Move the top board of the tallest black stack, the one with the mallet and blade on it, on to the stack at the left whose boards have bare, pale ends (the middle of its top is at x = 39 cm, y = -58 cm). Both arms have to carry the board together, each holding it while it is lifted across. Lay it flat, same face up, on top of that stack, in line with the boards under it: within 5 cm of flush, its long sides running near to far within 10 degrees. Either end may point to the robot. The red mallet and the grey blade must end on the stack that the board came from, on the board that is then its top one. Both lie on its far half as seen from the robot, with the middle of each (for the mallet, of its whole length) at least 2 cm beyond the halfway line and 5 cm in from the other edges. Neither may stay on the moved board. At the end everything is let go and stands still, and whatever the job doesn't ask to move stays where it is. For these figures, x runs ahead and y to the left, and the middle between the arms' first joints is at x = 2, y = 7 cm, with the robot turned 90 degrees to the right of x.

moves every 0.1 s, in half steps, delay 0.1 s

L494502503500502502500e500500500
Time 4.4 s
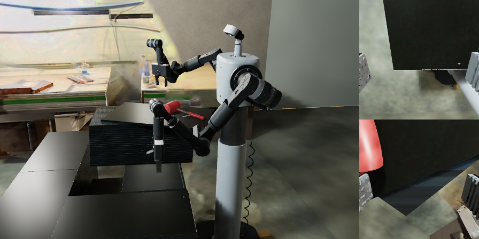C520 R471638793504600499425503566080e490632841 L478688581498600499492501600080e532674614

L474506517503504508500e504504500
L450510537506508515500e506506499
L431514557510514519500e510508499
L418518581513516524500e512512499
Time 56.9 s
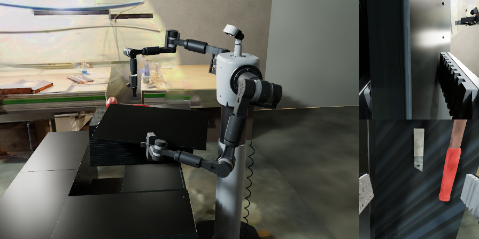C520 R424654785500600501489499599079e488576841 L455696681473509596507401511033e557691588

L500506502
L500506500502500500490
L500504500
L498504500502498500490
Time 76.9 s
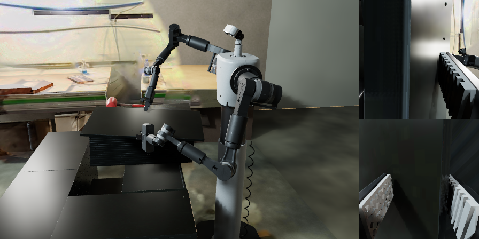C520 R447669739477583449498552585044e493564844 L449678660461524589501404526032e556686570

R495494491 L500492500
R497496492 L500492500500498498490
R497496492 L500494500
R499496494 L502494502
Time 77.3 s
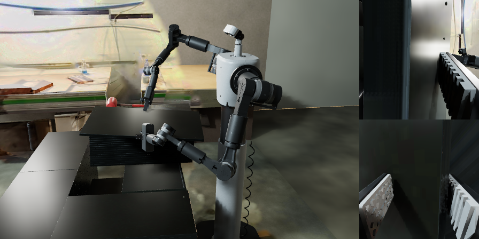C520 R446669738477583449497552585043e493565843 L449677659460524588501404527032e556686569

R500496496 L502496502
R500496496 L502496502
R498496496 L502496502
R498496496 L502496502
R498494496 L502494504
R498494496 L502494504
R498496496 L502496502
R500496486 L503496494
R498498478 L504498486
R499498472498498500490 L504498480502498498490
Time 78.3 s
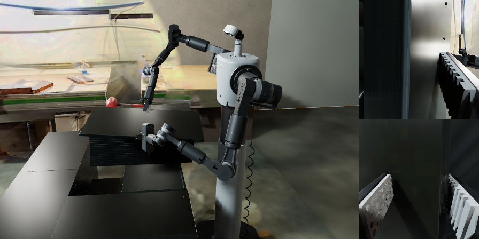C520 R446669737477583449497552585043e492565842 L449677658460525588501404527032e557685568

R500498468 L507498477
R500500466 L507500475502498496490
R500500466498498498490 L505500476
R500498466 L505498476502496498490
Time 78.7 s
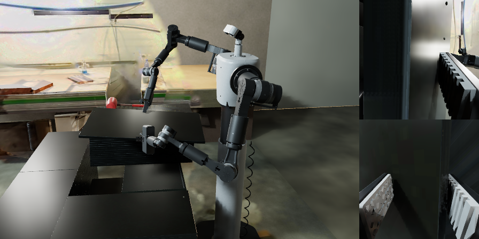C520 R446670732478583448496552585043e490566838 L450678653459525588500404527032e559685566

R500498464498498500490 L507498475
R500498466 L509500475
R500500466 L507500475
R502500464498498500490 L505498474502498496490
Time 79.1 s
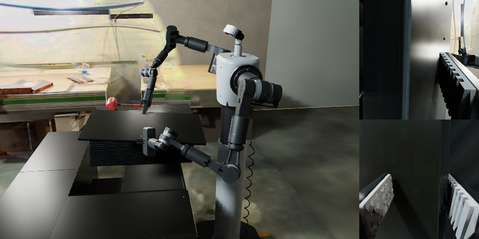C520 R446671726479583448495552585043e488567833 L451679647458524587500404527032e562685563

R501498472 L504498480
R501498472 L506498481502498498490
R500498468500498500490 L506498479502496498490
R502500464 L505500474
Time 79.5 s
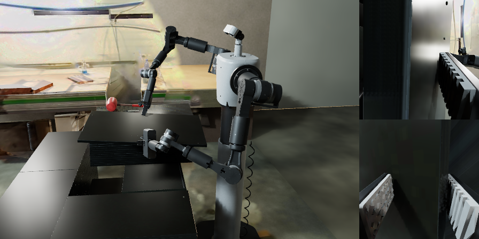C520 R446671721479583448494552585043e486567829 L452679642457524587500404527032e564685560

R502500464498498500490 L505500474
R502500464 L505500474
R501498470 L504498480502498496490
R501498472498498498490 L506498481
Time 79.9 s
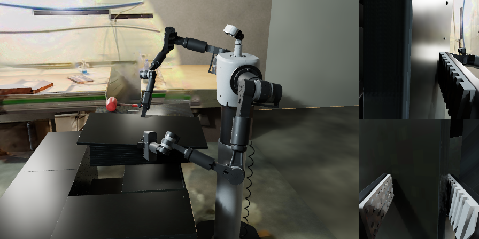C520 R445672715480583448493552585043e484568823 L453680636456524586499404527032e567684558

R502500468 L508500479
R502502464 L507502475502496498490
R504502464498498500490 L507502475
R504502464 L507502475
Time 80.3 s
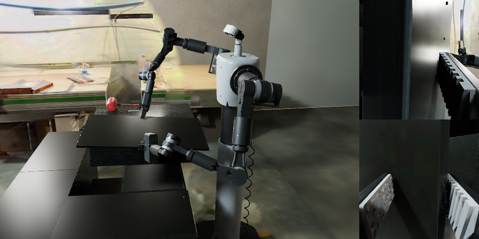C520 R445673710481583447492552585042e483570819 L454681631454524586499404527032e569684555

R503500474 L504500484
R505502474 L506502485
R505504470 L508504481500498496490
R508508467498498500490 L509506477
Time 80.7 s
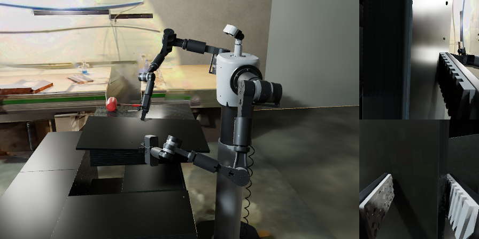C520 R446674705481583447491552585042e481571815 L455682626454525585499404527032e572684554

R510508467 L510506479
R510508467 L510508479
R505504476 L506504487
R508506479 L507506489
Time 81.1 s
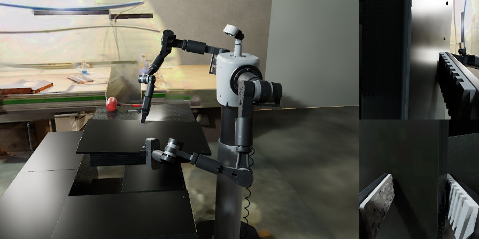C520 R447676700482583447491552585042e480572810 L456684621453525585498404527032e574683552

R511508475 L510508485
R511510475 L510510483
R511510475e496512483 L508508485
R511510477 L508506487
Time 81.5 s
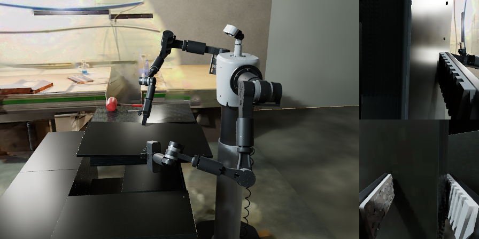C520 R448679697481583447491552585042e480573806 L458686618453525585498404528032e576683551

R508508479 L507506489
R508504481 L507504493
R508504483 L507502493
R506504485 L505502492
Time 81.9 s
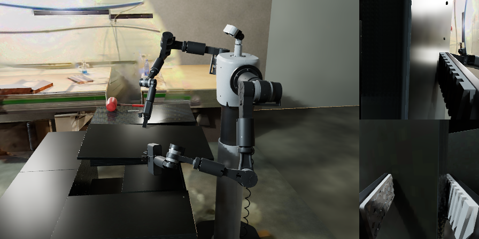C520 R449681694481583447491552585042e479575803 L459688615453525585498404528032e578683550

R506504485496500500490 L505502494
R506504485 L504500496
R506502487 L504502496500498498490
R506502487 L504502496
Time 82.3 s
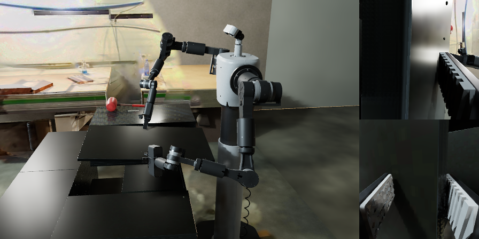C520 R450683692482582446491553584042e479576802 L460690613453526584498404528032e579683550

R506500487 L504500496
R506500487 L504500496
R505500489 L504498498
R503500490 L502498500
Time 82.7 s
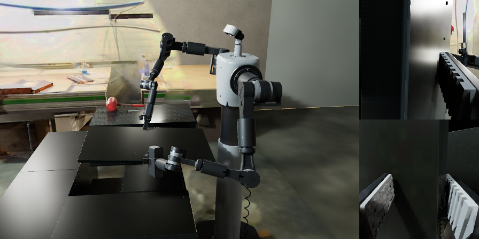C520 R451683691481582446490553584042e479576800 L461690612452526584498404529032e581683549

R503500488 L502498500
R503498488 L502498500
R503498490 L502498500
R503498490
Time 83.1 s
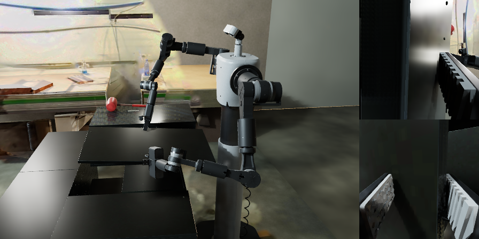C520 R451684690481582446490553584042e479576799 L461691611452526584498404529032e581683549

R505498491 L502498500
R505498491 L502498500
R503498490 L502498500
R503498490 L502498500
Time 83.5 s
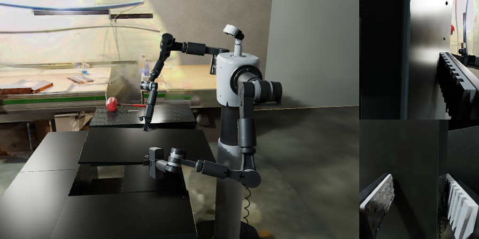C520 R451685690481582446491553584042e479577798 L461692610452526584498404529032e581683549

R503498490 L502498500
R503498490 L502498500
R503498488 L502496500
R503498490 L502496500
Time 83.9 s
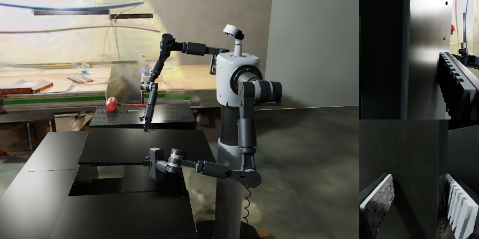C520 R452685689481582446491553584042e479577797 L462692610452526584498404529032e582683549

R503496492 L502496502
R503496492 L502496504
R501496494 L502496504
R501496494 L502496504
R503494494 L500494504
R503494494 L500494504
R501494492 L500494504
R501496494 L502494504
R501496494 L502494504
R504500486 L504500496
R508504481 L507504491
R511510475 L508508487
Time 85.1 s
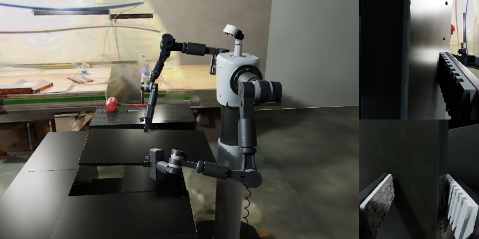C520 R452686688481582446491553584042e479577796 L462693608452526584498404529032e582683549

R513512473 L510510483
R515514472 L510510483
R513514471496498500490 L510512483
R508506481e499512490 L505504491
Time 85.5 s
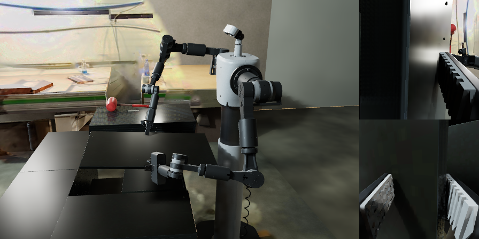C520 R454689684482582446491553584042e479578791 L464696604452526584498404529032e584683548

R510508481 L507504491500500496490
R511510475 L509508487
R515512472 L510512483
R515514472 L510512483
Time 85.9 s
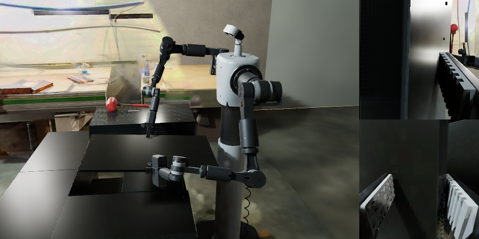C520 R456692680482582445491554584041e479581788 L466698601453527584497404529032e586682547

R513514471 L510512483
R513510475 L508508487
R513510477e499520488 L509510487
R515512475e499524490 L511512487
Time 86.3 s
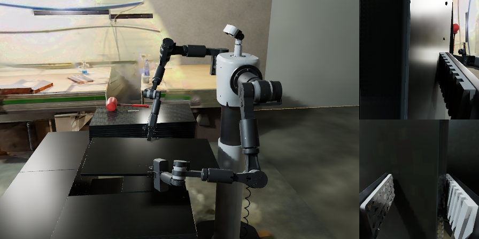C520 R458696676482582445490554584041e479582783 L468701597453527584497405530032e587682547

R517514474 L511514487
R515516475 L512514485
R515516475496500498490 L512514485
R514510479 L509510491
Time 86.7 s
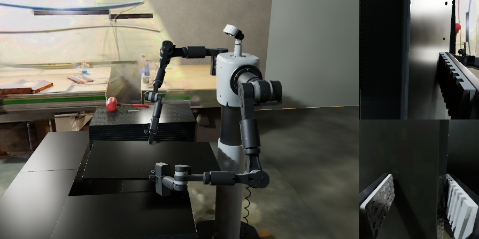C520 R460699673482581445490554583041e479586780 L470705593453527584498405530032e589682547

R514512481 L511512493
R515514477 L513514489
R517516478 L513516489
R517516478e499532494 L513516489
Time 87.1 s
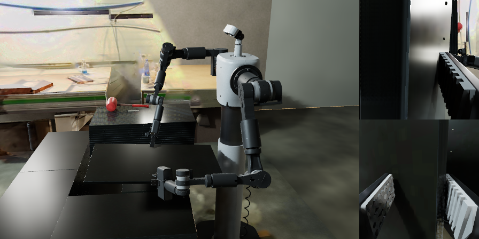C520 R463703670482581444490555583041e480589777 L472708591453527584498405530032e591682547

R519518478e498538496 L513518489
R516512482 L511512493
R516512482 L511512493
R516514480 L513516491
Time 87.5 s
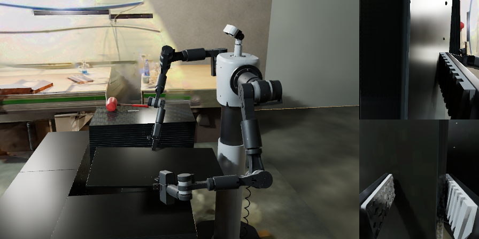C520 R465707667482581445490555583041e480595775 L475712588453527584497405530032e592683547

R519518478e501536494 L513518491
R516516480e500542500 L513516491
R518516480 L513516491
R516512482 L511514493
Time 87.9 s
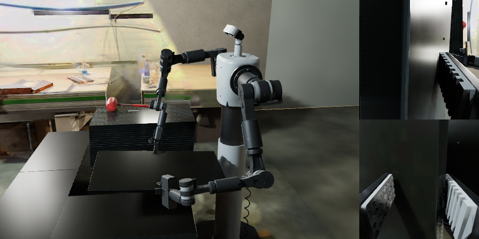C520 R468711665482581445490555583041e480600774 L478717585453528584497405530032e594683547

R516514482 L511514493
R516516480e502540498 L513516491
R519516478e504548502 L513518491
R521516478 L513518491
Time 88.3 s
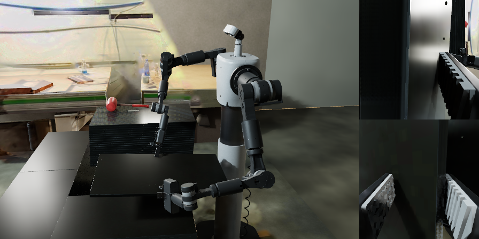C520 R470715662482581445490554583040e481605772 L480721583453528584497405530032e595683547

R521518478 L513518491
R516514482 L511512493
R518514482e506540501 L511514493
R518514480e506546503 L511516493
